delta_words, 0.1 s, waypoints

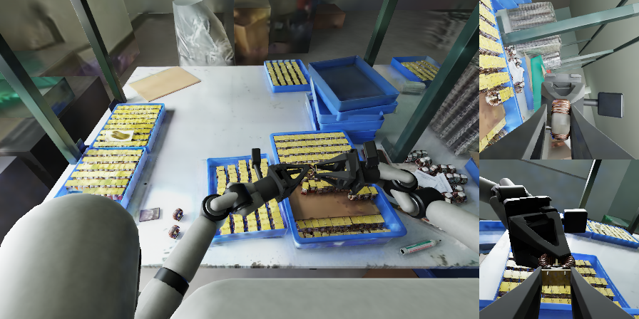R 193 444 399, -100 1 6, 6 -25 97, 24. L 157 448 404, 89 -12 44, -1 -97 -25, 20. Base. Camera 643, -1 71 71, 100 1 0

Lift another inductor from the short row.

R down 1 tipaway 0 close 5 L right 1 up 1 cw 1 close 7 B500500500
